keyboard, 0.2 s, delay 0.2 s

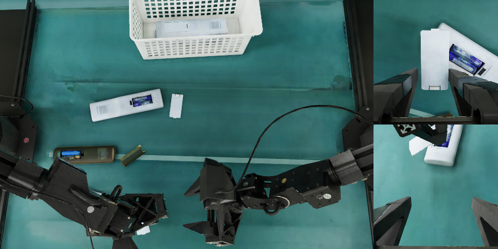R 2 722 14, -78 61 -13, 3 25 97, 56. L -104 733 3, 13 99 -1, -96 12 -25, 27. Camera 809, 0 96 26, 100 0 0

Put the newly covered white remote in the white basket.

R> a14 f3 s3 i2 e2 j1 L> a11 w2 k2 q8 l1 x6
